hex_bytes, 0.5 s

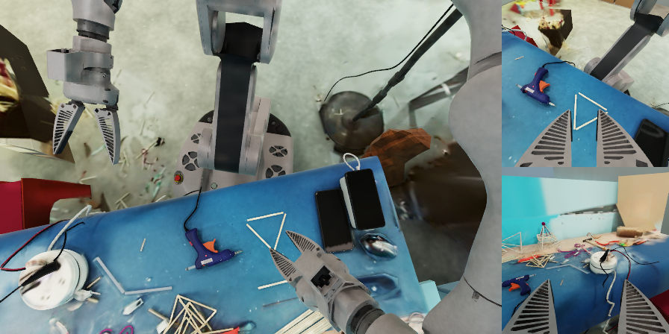R -361 585 151, -16 38 -91, -98 2 18, 119. L 73 648 -44, -41 82 41, 70 0 71, 44. Base. Camera 765, 0 98 21, 100 0 0

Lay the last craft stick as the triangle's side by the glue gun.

80080080080080080002080E7ED7F680480180E9F0800800800
